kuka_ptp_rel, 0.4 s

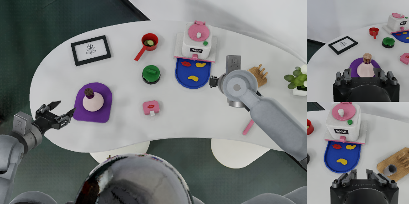R joints -27 39 -24 107 112 -41 62, 538 -236 100, 50 3 -87, 2 -100 -3, 25. L joints 110 -53 -59 -129 -33 40 22, 395 294 149, 74 -32 -60, -39 -92 1, 60. Camera 2 -20 1143, 39 2 -92, 4 -100 0

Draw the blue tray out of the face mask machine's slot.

R: PTP_REL {A1 11.81, A2 7.11, A3 -10.18, A4 -13.83, A5 9.25, A6 0.02, A7 3.23}
R: GRIP(23.8)
L: PTP_REL {A1 -3.78, A2 4.90, A3 7.39, A4 0.42, A5 -5.24, A6 0.94, A7 -9.17}
L: GRIP(59.5)
